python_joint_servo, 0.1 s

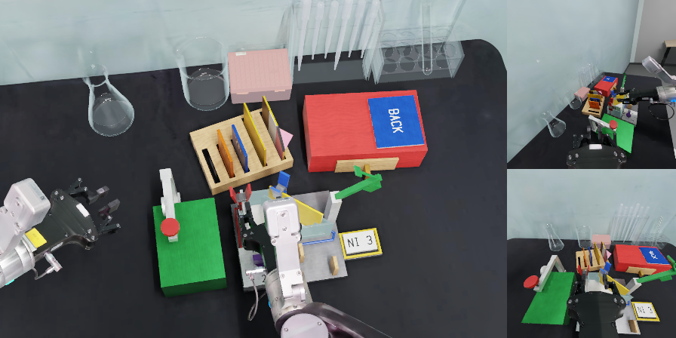R joints 19 19 -57 -110 46 24 -62, 460 2 145, 91 14 -39, 15 -99 -2, 42. L joints -27 85 46 -111 -60 3 -22, 449 230 232, 63 -66 -42, -76 -63 -16, 17. Camera 96 35 1084, 42 -2 -91, -4 -100 0
right.servo_j([0.324, 0.328, -0.994, -1.925, 0.798, 0.415, -1.074])
right.gripper.move(0.042)
left.servo_j([-0.480, 1.489, 0.797, -1.938, -1.043, 0.049, -0.379])
left.gripper.move(0.017)

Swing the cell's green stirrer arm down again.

right.servo_j([0.208, 0.535, -0.914, -2.012, 0.756, 0.309, -0.954])
right.gripper.move(0.043)
left.gripper.move(0.018)
